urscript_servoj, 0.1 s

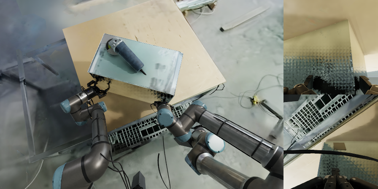R joints 95 -105 136 -135 -114 59, 376 -246 168, 26 -39 -88, 83 55 0, 0. L joints 73 -35 72 -167 -147 45, 766 -24 121, 9 -90 -43, 99 10 0, 88. Camera 306 7 1075, 22 -19 -96, -65 -76 0
servoj([1.6659, -1.8352, 2.3755, -2.3561, -1.9933, 1.0238]) # right
rq_move(255) # right
servoj([1.2731, -0.6038, 1.2651, -2.9168, -2.5586, 0.7932]) # left
rq_move(0) # left

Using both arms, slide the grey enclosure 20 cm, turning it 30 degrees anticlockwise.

servoj([1.5930, -1.8834, 2.3844, -2.3579, -1.9675, 0.9203]) # right
servoj([1.2525, -0.6293, 1.3041, -2.9872, -2.5251, 0.7243]) # left
